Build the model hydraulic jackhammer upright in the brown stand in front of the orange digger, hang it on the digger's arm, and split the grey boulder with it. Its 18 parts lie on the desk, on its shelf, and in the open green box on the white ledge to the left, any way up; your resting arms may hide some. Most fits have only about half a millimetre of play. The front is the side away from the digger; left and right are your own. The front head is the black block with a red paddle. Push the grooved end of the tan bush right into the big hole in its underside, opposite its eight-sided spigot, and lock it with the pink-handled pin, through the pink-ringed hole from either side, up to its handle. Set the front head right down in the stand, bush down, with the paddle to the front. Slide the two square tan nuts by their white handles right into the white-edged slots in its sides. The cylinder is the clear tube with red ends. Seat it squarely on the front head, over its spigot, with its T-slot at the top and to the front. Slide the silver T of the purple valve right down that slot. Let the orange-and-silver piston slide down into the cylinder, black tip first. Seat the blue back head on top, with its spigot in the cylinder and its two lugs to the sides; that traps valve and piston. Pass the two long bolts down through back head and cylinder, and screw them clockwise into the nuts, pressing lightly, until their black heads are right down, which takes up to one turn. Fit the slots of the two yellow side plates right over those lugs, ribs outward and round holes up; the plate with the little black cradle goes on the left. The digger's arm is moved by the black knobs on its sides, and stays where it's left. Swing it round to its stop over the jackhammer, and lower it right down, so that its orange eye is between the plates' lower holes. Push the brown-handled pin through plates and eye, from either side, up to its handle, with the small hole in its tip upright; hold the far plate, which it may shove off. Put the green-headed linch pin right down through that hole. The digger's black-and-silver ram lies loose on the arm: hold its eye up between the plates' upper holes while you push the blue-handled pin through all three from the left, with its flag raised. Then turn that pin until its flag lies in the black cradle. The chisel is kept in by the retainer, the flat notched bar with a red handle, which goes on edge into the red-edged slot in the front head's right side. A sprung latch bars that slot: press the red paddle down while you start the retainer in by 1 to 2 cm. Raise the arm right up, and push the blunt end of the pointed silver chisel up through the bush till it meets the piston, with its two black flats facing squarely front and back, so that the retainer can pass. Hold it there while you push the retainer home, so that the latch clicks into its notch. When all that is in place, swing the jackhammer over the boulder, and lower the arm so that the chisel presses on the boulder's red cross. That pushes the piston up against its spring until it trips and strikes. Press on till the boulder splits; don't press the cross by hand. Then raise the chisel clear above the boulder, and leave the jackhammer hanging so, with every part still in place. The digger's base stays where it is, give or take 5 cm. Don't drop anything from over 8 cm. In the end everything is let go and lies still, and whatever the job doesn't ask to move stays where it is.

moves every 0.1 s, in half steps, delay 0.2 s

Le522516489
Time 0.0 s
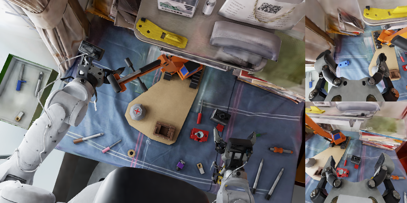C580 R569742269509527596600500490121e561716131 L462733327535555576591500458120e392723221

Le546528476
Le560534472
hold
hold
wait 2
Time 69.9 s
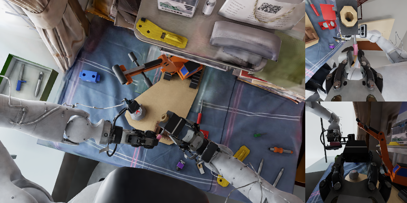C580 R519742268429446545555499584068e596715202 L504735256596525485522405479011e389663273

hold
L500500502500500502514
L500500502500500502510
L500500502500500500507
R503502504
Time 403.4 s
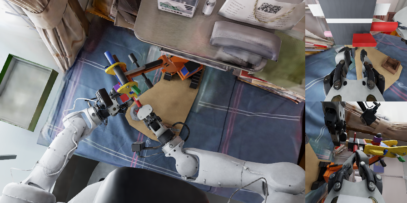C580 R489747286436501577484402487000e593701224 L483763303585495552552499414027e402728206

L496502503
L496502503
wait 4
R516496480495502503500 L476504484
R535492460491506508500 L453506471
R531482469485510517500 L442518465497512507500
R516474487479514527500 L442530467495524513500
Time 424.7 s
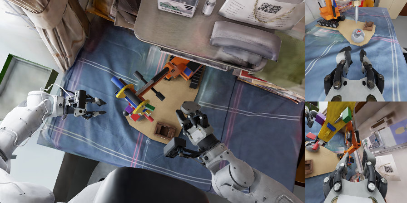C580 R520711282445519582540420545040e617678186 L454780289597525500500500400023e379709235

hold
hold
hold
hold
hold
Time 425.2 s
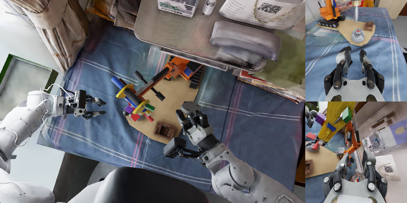C580 R520711282445519582540420545040e617678186 L454780289597525500500500400023e379709235

done
